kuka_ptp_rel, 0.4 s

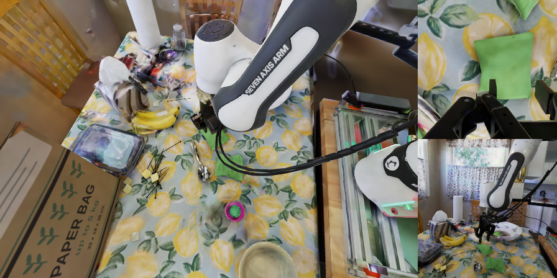R joints -11 28 -1 -134 0 162 38, 496 -102 74, 0 -1 -100, 76 64 0, 50. Camera 441 230 638, 9 -44 -89, -98 -20 1

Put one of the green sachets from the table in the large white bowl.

PTP_REL {A1 -0.20, A2 2.29, A3 0.17, A4 0.31, A5 -0.43, A6 1.99, A7 -0.27}
GRIP(88.0)
